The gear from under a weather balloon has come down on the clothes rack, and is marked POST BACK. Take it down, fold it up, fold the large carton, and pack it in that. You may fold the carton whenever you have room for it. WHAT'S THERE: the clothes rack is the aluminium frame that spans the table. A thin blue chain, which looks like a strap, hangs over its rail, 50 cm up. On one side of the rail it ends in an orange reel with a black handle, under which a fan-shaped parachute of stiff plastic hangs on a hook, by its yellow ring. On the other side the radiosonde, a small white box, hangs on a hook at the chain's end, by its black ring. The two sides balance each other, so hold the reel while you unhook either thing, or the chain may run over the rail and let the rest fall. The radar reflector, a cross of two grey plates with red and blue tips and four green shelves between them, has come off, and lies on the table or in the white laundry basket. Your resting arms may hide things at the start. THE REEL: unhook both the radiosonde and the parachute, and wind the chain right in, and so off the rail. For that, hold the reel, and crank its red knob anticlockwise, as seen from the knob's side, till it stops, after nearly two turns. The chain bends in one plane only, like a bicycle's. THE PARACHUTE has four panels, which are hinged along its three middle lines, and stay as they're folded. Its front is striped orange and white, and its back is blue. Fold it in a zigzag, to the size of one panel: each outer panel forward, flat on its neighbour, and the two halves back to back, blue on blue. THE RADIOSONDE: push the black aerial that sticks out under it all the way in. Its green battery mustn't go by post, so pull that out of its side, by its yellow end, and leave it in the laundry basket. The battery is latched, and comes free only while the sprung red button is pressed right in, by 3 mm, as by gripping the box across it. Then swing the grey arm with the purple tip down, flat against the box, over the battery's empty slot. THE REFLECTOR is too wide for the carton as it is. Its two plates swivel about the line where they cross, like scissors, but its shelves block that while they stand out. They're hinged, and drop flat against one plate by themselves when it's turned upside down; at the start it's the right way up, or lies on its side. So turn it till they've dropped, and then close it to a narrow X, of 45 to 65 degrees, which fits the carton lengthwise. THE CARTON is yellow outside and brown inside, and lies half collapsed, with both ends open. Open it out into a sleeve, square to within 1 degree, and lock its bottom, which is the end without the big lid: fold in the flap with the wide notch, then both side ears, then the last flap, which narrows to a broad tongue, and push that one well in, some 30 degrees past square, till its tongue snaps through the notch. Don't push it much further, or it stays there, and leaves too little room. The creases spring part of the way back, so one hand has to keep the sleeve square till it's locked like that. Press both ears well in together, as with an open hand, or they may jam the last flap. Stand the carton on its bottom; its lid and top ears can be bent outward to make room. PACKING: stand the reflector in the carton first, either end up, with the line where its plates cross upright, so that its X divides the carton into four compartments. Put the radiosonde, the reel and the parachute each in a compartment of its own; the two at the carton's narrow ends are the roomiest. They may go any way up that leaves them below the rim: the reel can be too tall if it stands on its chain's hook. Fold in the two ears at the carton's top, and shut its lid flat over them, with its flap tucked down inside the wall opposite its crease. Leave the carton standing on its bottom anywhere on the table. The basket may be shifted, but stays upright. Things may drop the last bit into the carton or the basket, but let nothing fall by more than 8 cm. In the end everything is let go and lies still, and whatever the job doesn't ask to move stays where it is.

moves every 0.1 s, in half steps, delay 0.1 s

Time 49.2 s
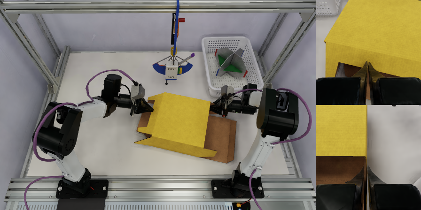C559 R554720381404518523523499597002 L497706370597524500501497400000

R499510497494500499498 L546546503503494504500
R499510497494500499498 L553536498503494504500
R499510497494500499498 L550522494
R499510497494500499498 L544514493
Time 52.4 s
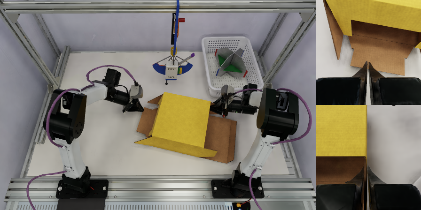C559 R554720381404518523524500597002 L485720378588547494496496400000

R497510496 L502496510
R497510496 L502496510
R497510496 L502496510
R497510496 L500496509
R497510496 L500496509
R497510496 L501498507
R497510496 L500500504
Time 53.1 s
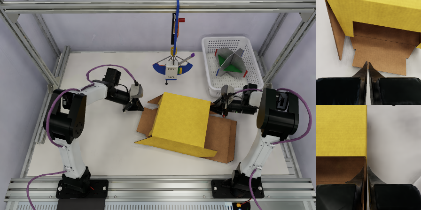C559 R554720381404518523524500597002 L485720379588547495495498400000

R497510496 L500500504
R497510496 L500500504
R497510496 L500500504
R497510496
R497510496
R497510496
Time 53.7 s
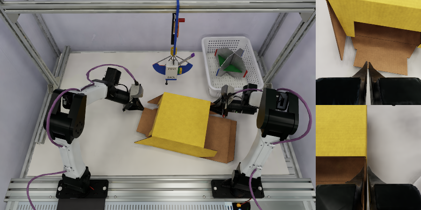C559 R554720381404518523524500597002 L485720379588548495495499400000

R497510496
R497510496
R497510496 L480502490499502506540
R497510496 L460506482501502512540
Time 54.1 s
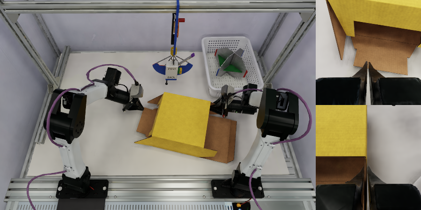C559 R554720381404518523524500597002 L485720379588548495495499400003

R497510496 L458508494500504513540
R497510496 L464508508502504514540
R497510496 L488502532503506513540
R497510496 L503508542502506510530
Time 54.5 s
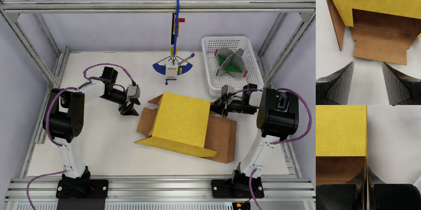C559 R554720381404518523524500597002 L480720380585553494494499400065

R497510496 L508512540498504508507
R497510496 L508512520495504506500
R497510496 L508508511495504506500
R497510496 L512504508495504504500
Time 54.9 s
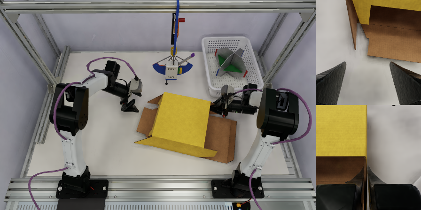C559 R554720381404518523524500597002 L480722388583556494492501400083

R497510496 L512502511
R497510496 L512504511
R497510496 L512504508
R497510496 L512504506496504503500
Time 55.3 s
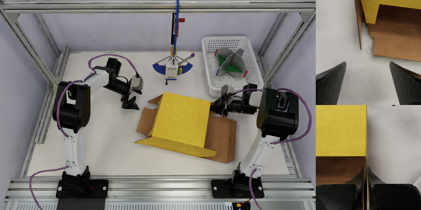C559 R554720381404518523524500597002 L481722392582557494492500400083

R497510496 L514504507
R497510496 L514504507
R497510496 L512504499
R497510496 L510502494
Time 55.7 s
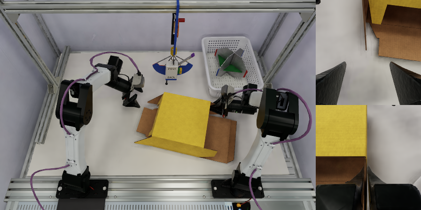C559 R554720381404518523524500597002 L482722394581558493491500400083

R497510496 L507500490
R497510496 L509500491
R497510496 L509500491
R497510496 L508500493
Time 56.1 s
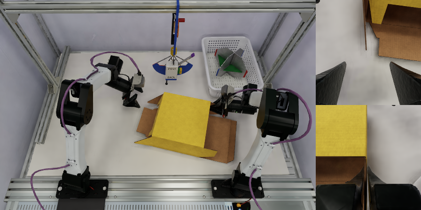C559 R554720381404518523524500597002 L482723394581558492491499400083

R497510496 L508500493
R497510496 L508500493
R497510496 L508500493
R497510496 L508500493
R497510496 L508500493
R497510496 L507500495
R497510496 L504500497
R497510496
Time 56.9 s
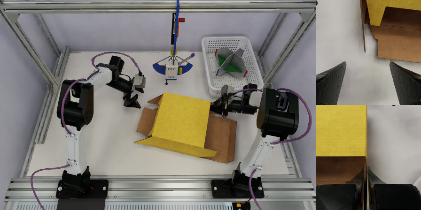C559 R554720381404518523524500597002 L483723394581558491490499400083

R497510496 L519502494
R497510496 L539504491
R497510496 L556508484
R497510496 L564512481
R497510496 L554512474
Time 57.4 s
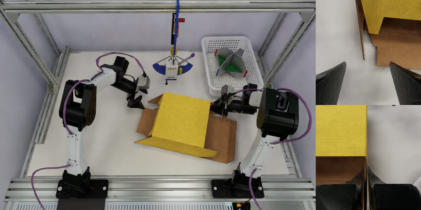C559 R554720381404518523524500597002 L488723392581558489487499401083

R497510496 L544506476500492500500
R497510496 L529498466501492498500
R497510496 L521486459504494497500
R497510496 L516470456507496490500
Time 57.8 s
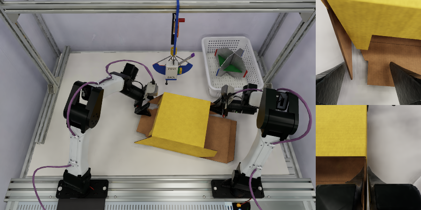C559 R554720381404518523524500597002 L495730385579559486487494401083

R497510496 L517462455510498485500
R497510496 L525466448506502480500
R496510498 L532470442503504477500
R497510496 L541470442499506475500
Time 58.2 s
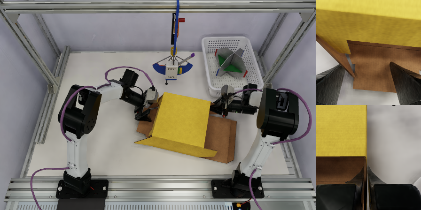C559 R554720381404518523524500597003 L496729379580558489488498401083

R496510498 L549470435496510473500
R496510498 L551466436491512473500
R496510498 L548464437491514475500
R496510498 L530454450491512478500
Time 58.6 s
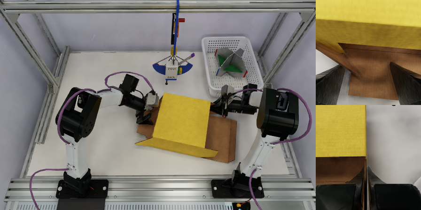C559 R554720381404518523524501597003 L498730375583555491488501401083

R497510496 L511446461492510480500
R497510496 L495442466491510482500
R497510496 L482440470492510485500
R498510499 L471446474493510487500
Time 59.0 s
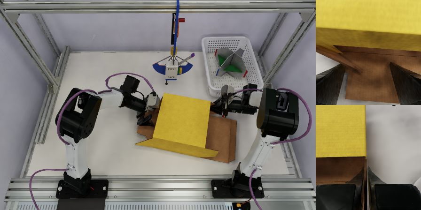C559 R554720381404518523524501597003 L499729373583554489487500401083

R498510499 L469454482497510489500
R498510499 L471462492501506494500
R498510499 L481464497504504493500
R498510499 L484466501505504494500
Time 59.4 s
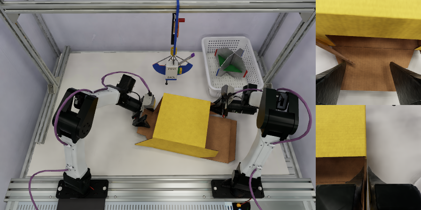C559 R554720381404518523524501597003 L494728370583554484484495401083

R498510499 L484466505505502494500
R498510499 L482466509507502495500
R498510499 L481470510507500495500
R498510499 L479472510506500497500
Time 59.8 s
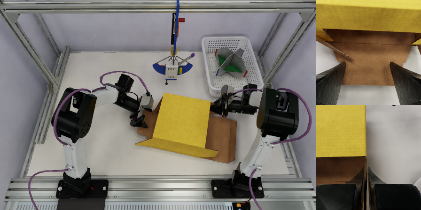C559 R554720381404518523524501597003 L492728370582555483483495402083

R498510499 L482474509506500497500
R498510499 L486472509506500497500
R498510499 L491474509507498495500
R498510499 L496476507507498495500
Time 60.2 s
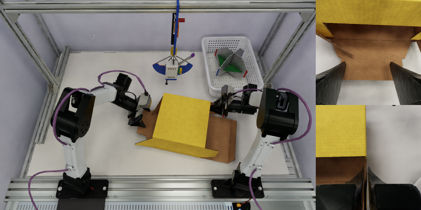C559 R554720381404518523524501597003 L490727370581555483482496402083

R498510499 L496476507505498494500
R498510499 L495476506505498496500
R498510499 L495476506505498496500
R498510499 L496476507505498496500
R498510499 L496476507505498494500
R498510499 L495476509505498494500
R498510499 L495476509505498494500
R498510499 L496476507505498496500
R498510499 L496476507505498494500
R498510499 L496476507505498494500
R498510499 L498476508505498494500
R498510499 L496476507505498496500
R498510499 L496476507505498496500
R498510499 L496476507505498496500
R498510499 L498476508505498494500
R498510499 L498476508505498494500
R498510499 L498476508505498494500
R498510499 L496476507505498496500
R498510499 L496476507505498496500
R498510499 L497476505505498496500
R498510499 L499476506505498496500
R498510499 L499476506505498494500
R498510499 L473470504505492496500
R498510499 L449462503505484496500
R498510499 L429460493505478496500
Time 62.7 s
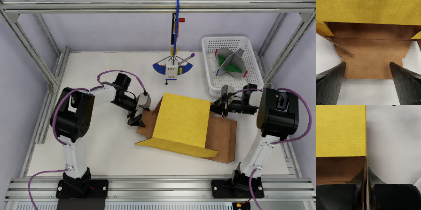C559 R554720381404517523524501597003 L488726371582555484483497401083

R498510499 L422466480502476496500
R498510499 L435480455501480498500
R498510499 L448490439500484500500
R498510499 L461498428499488502500
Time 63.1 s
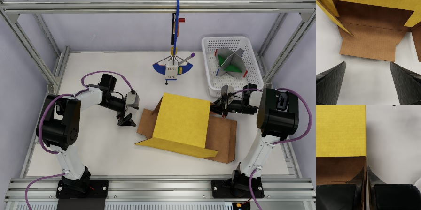C559 R554720381404517523524501597003 L477722369583555494494498400083

R498510499 L469500434501488503500
R498510499 L473502448503488504500
R498510499 L481506468501490503500
R498510499 L482508475500490504500
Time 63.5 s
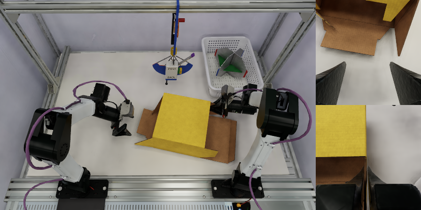C559 R554720381404517523524501597003 L473721358583556497497499400083

R498510499 L483508480498490504500
R498510499 L482510475498490504500
R498510499 L483506476498490504500
R498510499 L483506480499492502500
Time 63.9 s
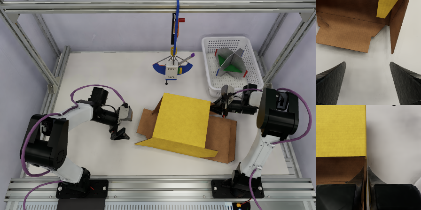C559 R554720381404517523524501597003 L472722354582557499499499400083

R498510499 L485506481499492502500
R498510499 L485508481499492502500
R498510499 L486508479498492504500
R498510499 L488508485499492502500
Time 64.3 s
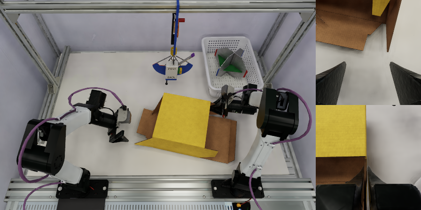C559 R554720381404517523524501597003 L470722352582557500500499400083

R498510499 L491506491499492502500
R498510499 L492508494497494501500
R498510499 L493508496497494501500
R498510499 L493508496497494501500
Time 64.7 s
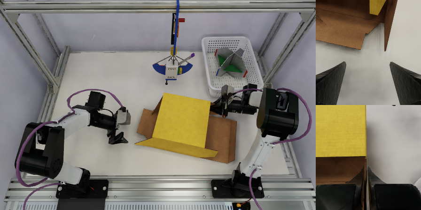C559 R554720381404517523524501597003 L470722350582558501501499400083

R498510499 L493508496497494501500
R498510499 L493508496497494501500
R498510499 L493508496497494501500
R498510499 L493508496497494501500
R498510499 L495506497
R498510499 L496502500
R498510499
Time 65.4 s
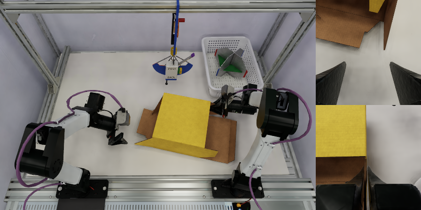C559 R554720381404517523524501597003 L469723350582558501503498400083

R498510499 L519502498
R498510499 L539504491
R498510499 L557506486
R498510499 L568506486
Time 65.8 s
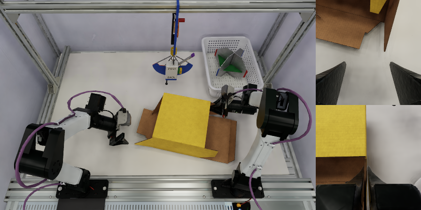C559 R554720381404517523524501597003 L471724349581558502504497400083

R498510499 L563504504
R498510499 L557504516503496499500
R498510499 L549502536504494500500
R498510499 L544506550
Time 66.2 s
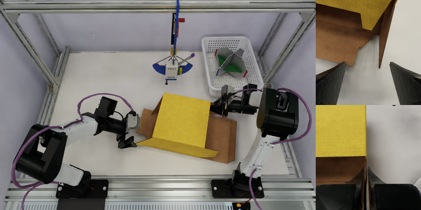C559 R554720381404517523524501597003 L480725347581558501502498400083

R498510499 L541506564
R498510499 L541496578505498498500
R498510499 L542494580508500497500
R498510499 L540494579508502497500
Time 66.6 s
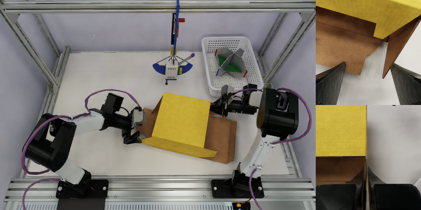C559 R554720381404517523524502597003 L484727353580560501505495400083

R498510499 L539494577509502496500
R498510499 L539494572509502496500
R498510499 L533494553509502496500
R498510499 L529490544509504496500
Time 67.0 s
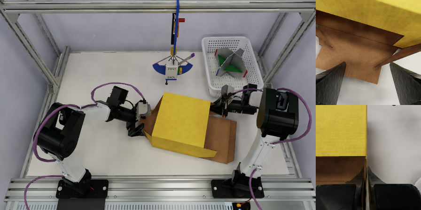C559 R554720381404517523524502597002 L488728362580560501505495400083

R498510499 L524488537509502496500
R498510499 L515480532508504497500
R498510499 L504474522508504497500
R498510499 L497472519506510497500
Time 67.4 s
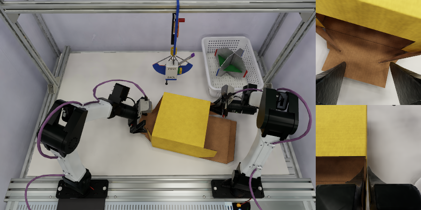C559 R554720381404517523524502597002 L489727365581559502506496400083

R498510499 L493472514505518494500
R498510499 L500478513506532489500
R498510499 L510488507503546486500
R498510499 L513502496500542487500
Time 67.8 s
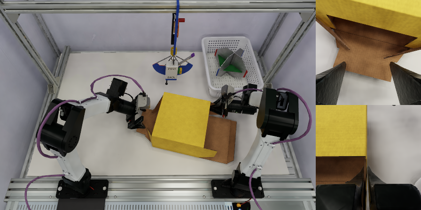C559 R554720381404517523524502597002 L488724369581558500500499400083

R498510499 L510506485497530489500
R498510499 L507500477497520492500
R498510499 L510490485499512493500
R498510499 L511490492499510493500
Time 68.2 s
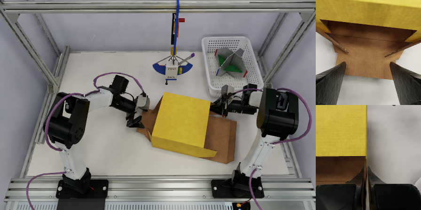C559 R554720381404517523524502597002 L488725369582557490489498401083

R498510499 L511490497500508491500
R498510499 L513490497500508491500
R498510499 L512490499500508491500
R498510499 L512490499500506491500
